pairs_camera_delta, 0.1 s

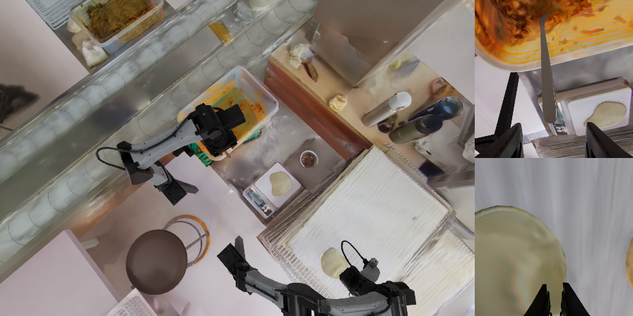R 401 446 841, -10 20 98, 62 77 -10, 10. L -43 -33 832, 18 33 92, 86 -50 1, 45. Camera 1027, 0 -19 -98

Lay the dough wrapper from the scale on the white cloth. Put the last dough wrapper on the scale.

R: position x=+16 y=-3 z=-5 rotation rx=+0.5 ry=+4.1 rz=-1.3 grip=-1 | L: position x=+1 y=-1 z=+0 rotation rx=+0.3 ry=+0.1 rz=+0.0 grip=+1
